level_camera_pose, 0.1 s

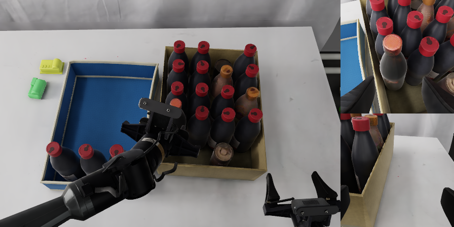R 290 699 190, -4 26 97, 100 -2 5, 100. L 3 622 287, 26 68 68, 94 -1 -35, 53. Camera 865, 1 89 46, 100 -1 0
R573675298496526597600498505100 L501656322526568568594499465053

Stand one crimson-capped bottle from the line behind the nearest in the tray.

L509656325522568569595500470054
